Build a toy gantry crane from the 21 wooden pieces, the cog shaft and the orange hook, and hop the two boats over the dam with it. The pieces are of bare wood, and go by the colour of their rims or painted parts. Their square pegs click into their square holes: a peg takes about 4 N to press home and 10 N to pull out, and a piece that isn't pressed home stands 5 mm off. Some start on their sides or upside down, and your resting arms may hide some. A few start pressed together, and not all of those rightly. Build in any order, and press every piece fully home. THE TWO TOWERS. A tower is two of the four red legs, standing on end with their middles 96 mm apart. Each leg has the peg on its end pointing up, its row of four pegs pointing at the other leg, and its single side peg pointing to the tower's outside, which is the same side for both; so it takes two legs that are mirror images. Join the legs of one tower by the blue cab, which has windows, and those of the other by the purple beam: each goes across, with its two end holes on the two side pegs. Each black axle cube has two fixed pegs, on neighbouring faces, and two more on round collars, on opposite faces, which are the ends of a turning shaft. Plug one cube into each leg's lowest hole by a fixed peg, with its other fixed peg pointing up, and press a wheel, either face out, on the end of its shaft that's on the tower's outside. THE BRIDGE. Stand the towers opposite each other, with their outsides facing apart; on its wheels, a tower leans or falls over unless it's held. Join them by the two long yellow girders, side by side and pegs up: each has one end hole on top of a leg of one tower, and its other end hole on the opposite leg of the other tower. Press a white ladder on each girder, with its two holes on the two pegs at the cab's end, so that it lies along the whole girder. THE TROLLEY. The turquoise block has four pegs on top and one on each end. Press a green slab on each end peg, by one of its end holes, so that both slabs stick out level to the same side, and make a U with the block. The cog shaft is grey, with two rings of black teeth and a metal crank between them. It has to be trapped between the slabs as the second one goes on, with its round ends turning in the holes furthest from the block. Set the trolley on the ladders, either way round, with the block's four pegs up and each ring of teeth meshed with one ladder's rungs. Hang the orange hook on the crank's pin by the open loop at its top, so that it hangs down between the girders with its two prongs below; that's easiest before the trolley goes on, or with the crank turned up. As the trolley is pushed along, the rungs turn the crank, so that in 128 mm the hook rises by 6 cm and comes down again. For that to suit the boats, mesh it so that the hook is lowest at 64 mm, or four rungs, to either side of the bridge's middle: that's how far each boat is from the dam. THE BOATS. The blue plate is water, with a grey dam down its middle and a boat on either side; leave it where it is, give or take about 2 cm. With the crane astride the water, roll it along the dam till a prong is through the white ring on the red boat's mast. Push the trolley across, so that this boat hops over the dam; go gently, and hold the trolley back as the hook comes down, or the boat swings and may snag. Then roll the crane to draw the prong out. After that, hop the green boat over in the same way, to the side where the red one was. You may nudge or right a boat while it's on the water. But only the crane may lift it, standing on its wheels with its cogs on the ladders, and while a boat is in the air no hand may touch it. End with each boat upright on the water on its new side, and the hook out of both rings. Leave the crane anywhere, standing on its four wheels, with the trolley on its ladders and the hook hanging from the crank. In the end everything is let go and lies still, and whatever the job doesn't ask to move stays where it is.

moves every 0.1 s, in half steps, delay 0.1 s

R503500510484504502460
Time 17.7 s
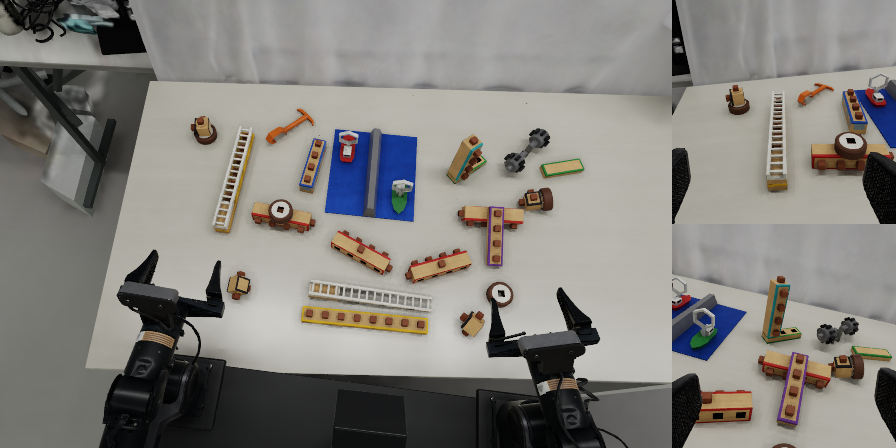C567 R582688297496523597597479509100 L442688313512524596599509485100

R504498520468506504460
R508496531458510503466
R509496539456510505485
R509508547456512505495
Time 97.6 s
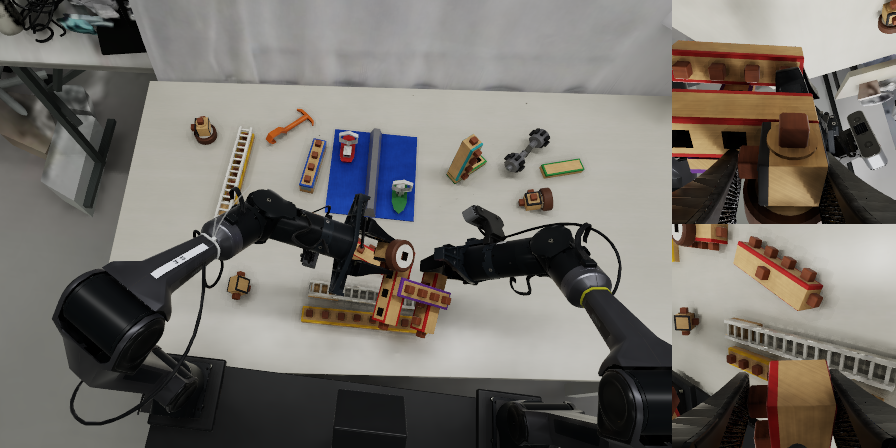C567 R547704314437576514577564498043 L528683311589544486527473592044

L500500502502500500518
R506510497 L498494504
R506510497 L498494504
R506508497 L498494504
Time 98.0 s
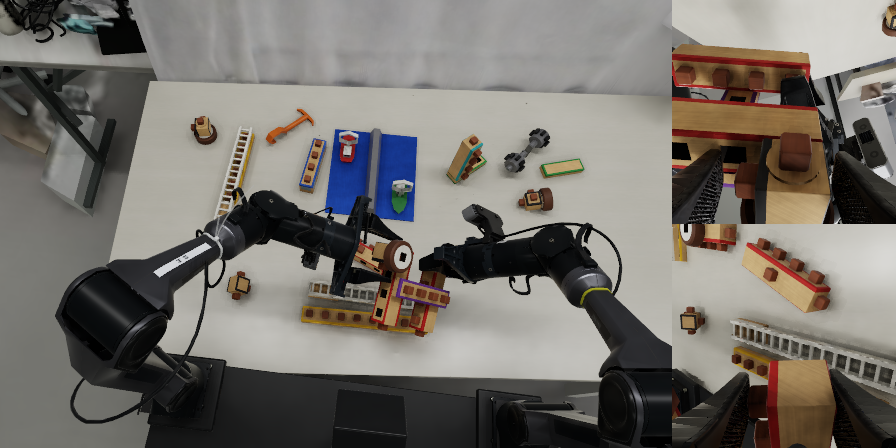C567 R546703314435575514576565499043 L528684311588544485528474592063

R506508497 L498494504
R506508497 L498494504
R504508498 L498494504
R502506498 L498494502
R502506498 L498494502
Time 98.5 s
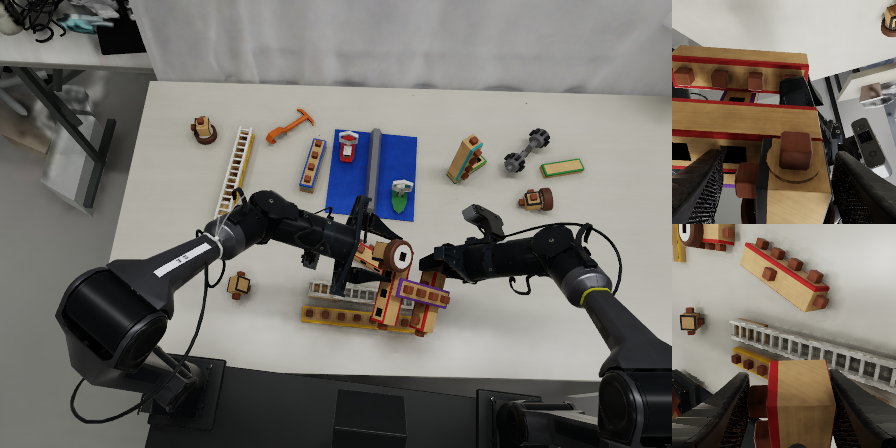C567 R546703314436575514576565499043 L528684311588544486528474592063

R502506498 L498494502
R502506500 L498496502
R502504500
R502504500
R502504500
R502504500
hold
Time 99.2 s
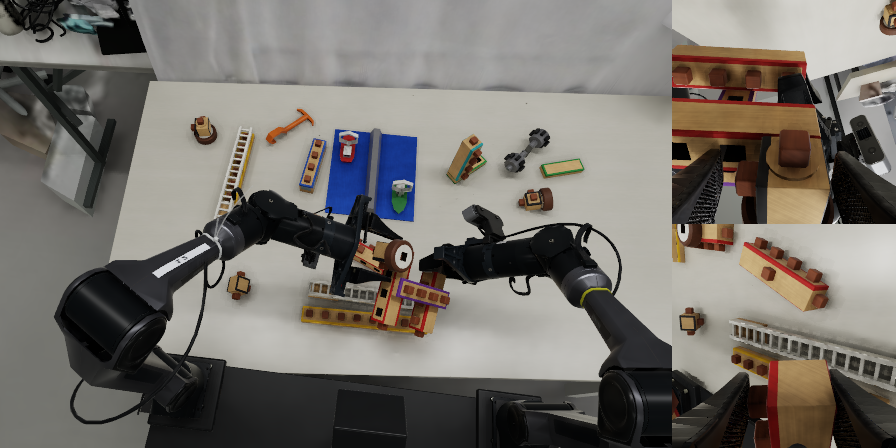C567 R547703314436575514576565498043 L528683311589544486528473592063

hold
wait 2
L482490502
L462480504
R523490505500514498490 L448476504
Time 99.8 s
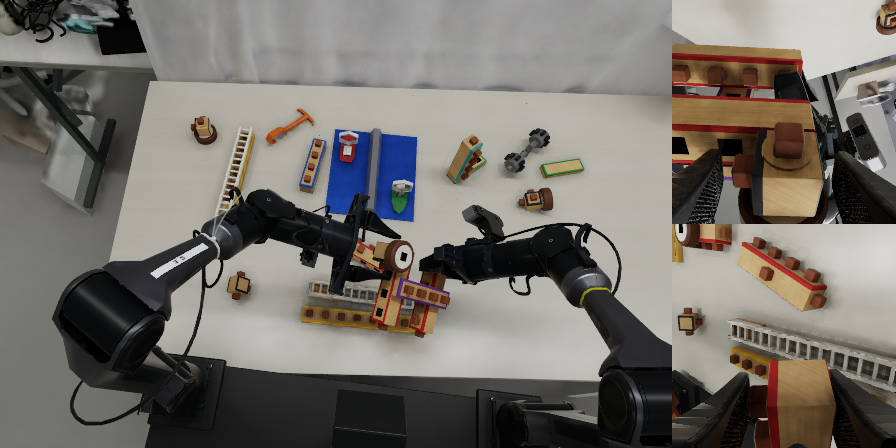C567 R547703314436576514576565498043 L527682312589544487527472592063

R544480511500528498490 L444476500
R560472517500540500490 L441476499
R567466521500544500490 L439476499
R567464519500546500490 L443490492505510507500
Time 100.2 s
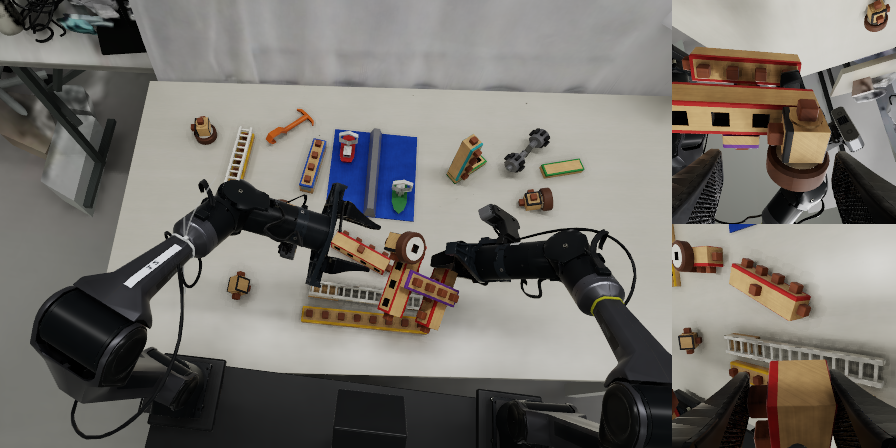C567 R555701316440576524575564485043 L516676314589543488526471592063

R567464519500546500490 L448504488512518513500
R567464519500546500490 L465524480522526516489
R569466518502546500490 L481534478528532517489
R569464520502546500490 L494540479532536516494
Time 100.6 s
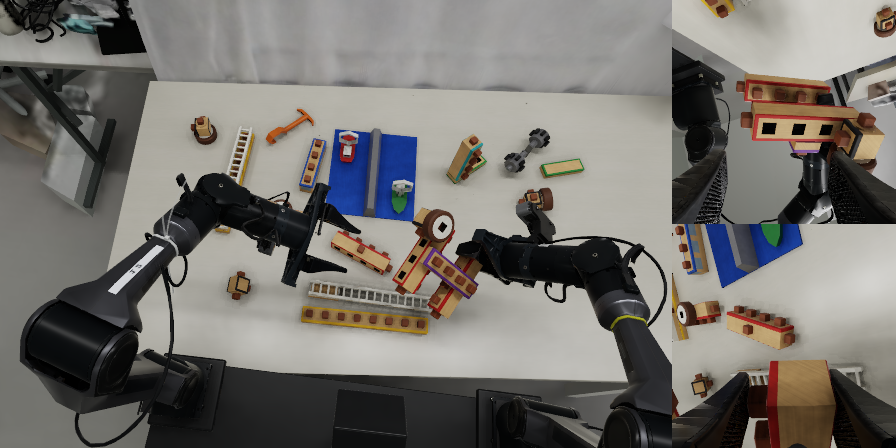C567 R565696318447577537569564466043 L509679312585551483538466586053

R571462522504546500490 L498542478532538516500
R571460522504546500490 L498546480532540516500
R573456524506548497490 L498550482532540516500
R573454526506548497490 L496550484530540515500
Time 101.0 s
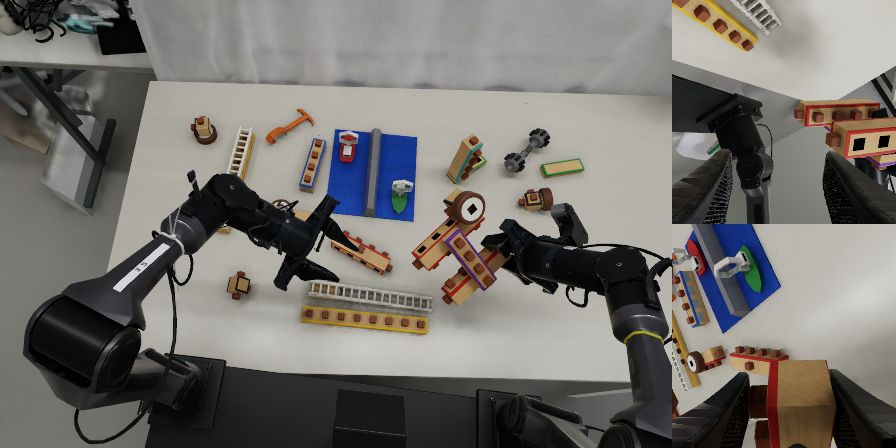C567 R575692320457577547559563450043 L508684308576561476557455569052

R573454526506548497490 L496550486530538515500
R553464520506534497490 L495548491532538512500
R532472514506520497490 L495546493532540512500
R517478510508508497490 L495544494532540512500
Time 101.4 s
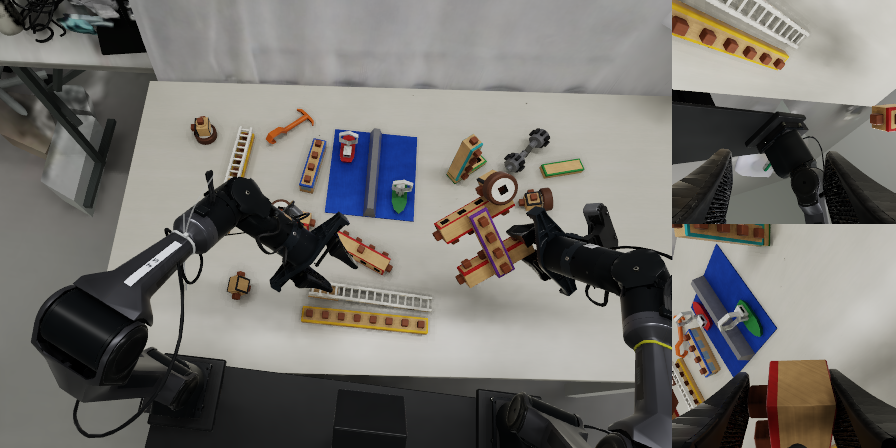C567 R583689322467578554549563439043 L507690305567568472571451550052

R511480509508504497490 L494544497530542513500
R511480509508504497490 L494544497530542513500
R509480509508504497490 L492542499530542513500
R507484509506502497490 L492542499529542511500
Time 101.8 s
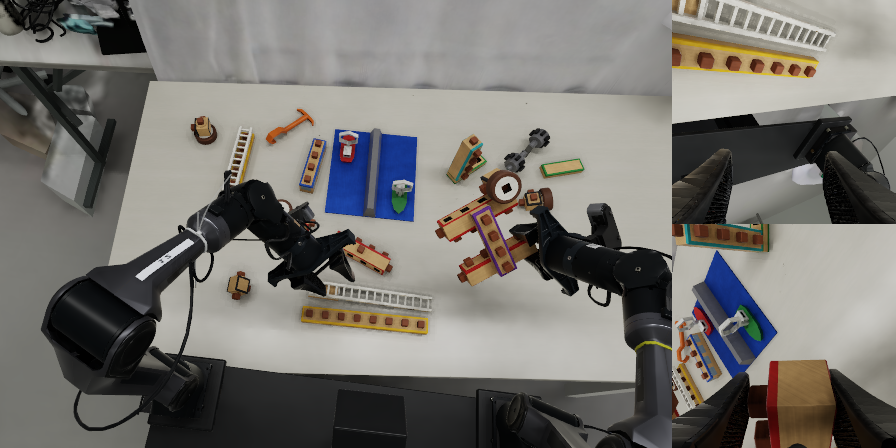C567 R584688322468577555548563439043 L505697303555578469584449521052

R505490507 L492540501527542511500
R504494504 L492540503527544509500
R502498502 L492538503527544509500
L493536505527546509500
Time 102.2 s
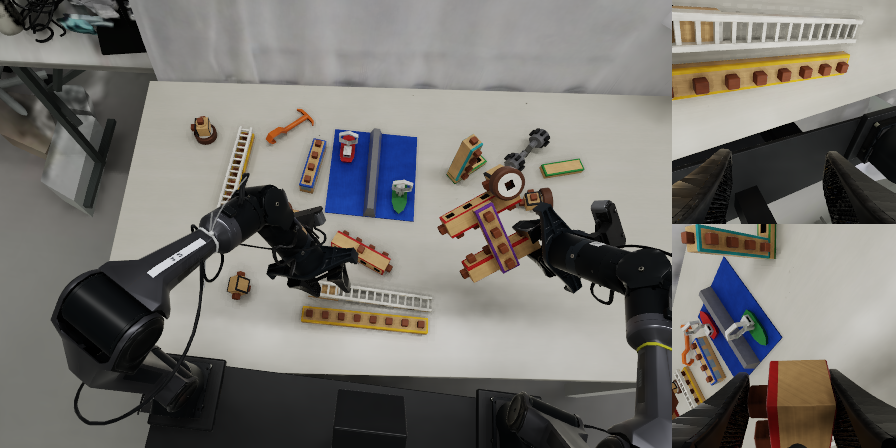C567 R584687323469577556548564440043 L503702303544584469587452494052

L494536505527546509500
L495534507525546509500
L495534509525546509500
L495532511525546507500
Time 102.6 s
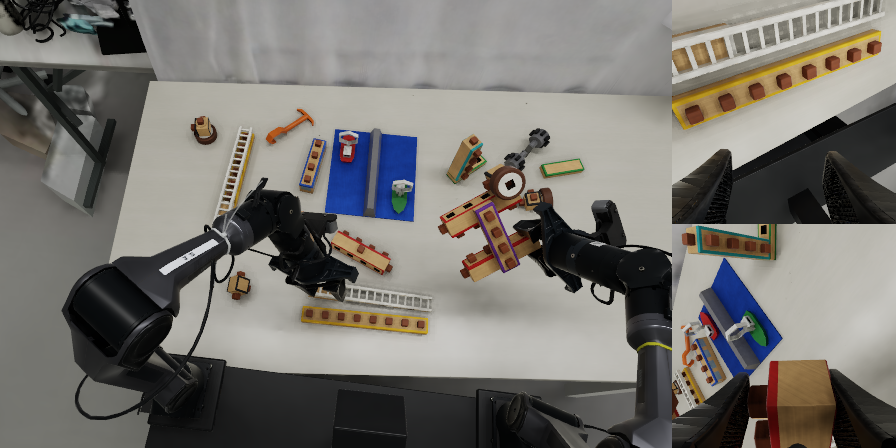C567 R585686323469577557548564440043 L501707302532590470584458466052

L495532513525546507500
L495530513523546507500
L497530512523546507500
L497528512523548507500
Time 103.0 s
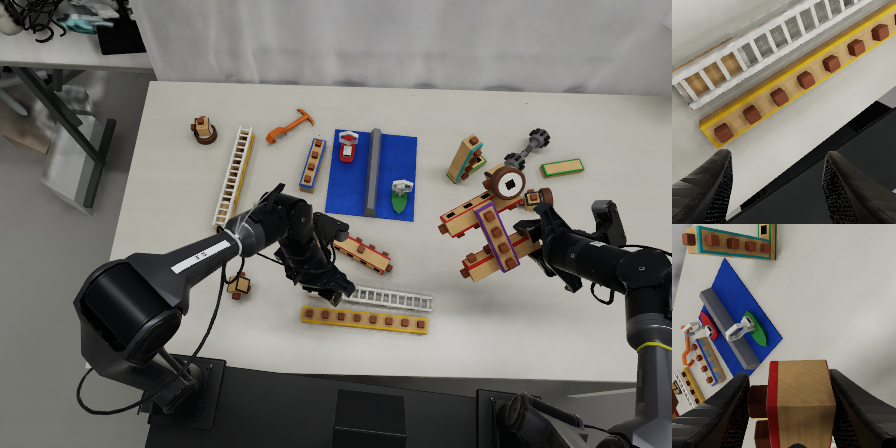C567 R585686323469577557548564440043 L499711303522594474574466442052

L498526514523548507500
L500526516521548508500
L502524518521548508500
L502524518521548508500
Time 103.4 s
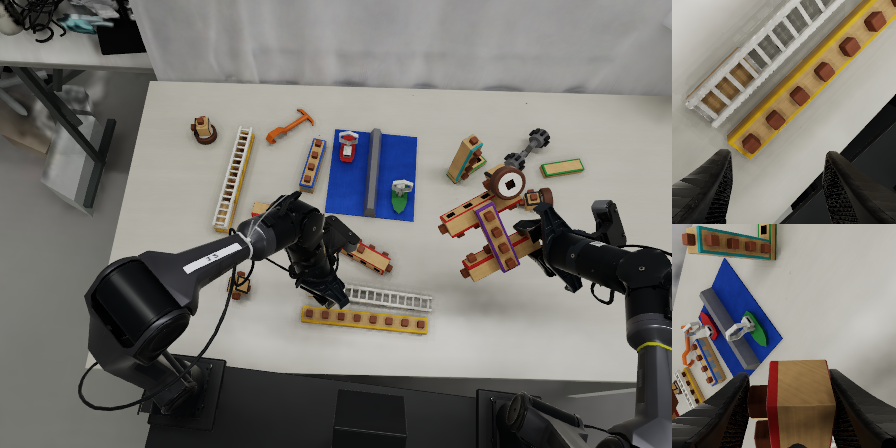C567 R585686323469577557548564440043 L498714304514597478559474424052

L502524518521550508500
L504522518519550508500
L506520517519550508500
L508520519519550508500
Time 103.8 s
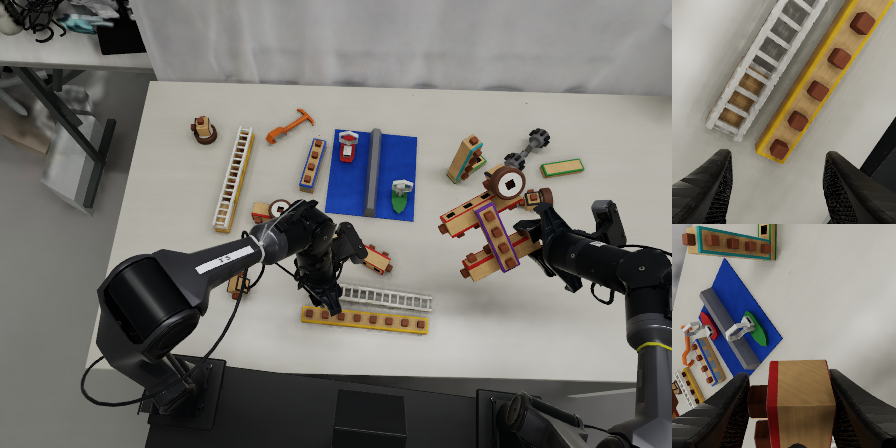C567 R585686323469577557548564440043 L497717306505599485537484409052

L508520519519550508500
L510518519517550508500
L510518519517550508500
L512520517515540506500
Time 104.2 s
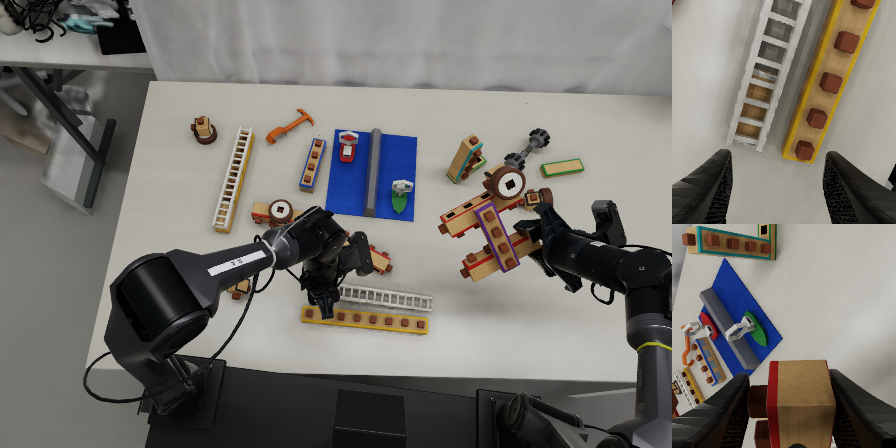C567 R585686323469577557548564440043 L498719308498600493509493401052

L510522515511530505500
L510522513509524505500
L509522511508522503500
L511524511508522503500
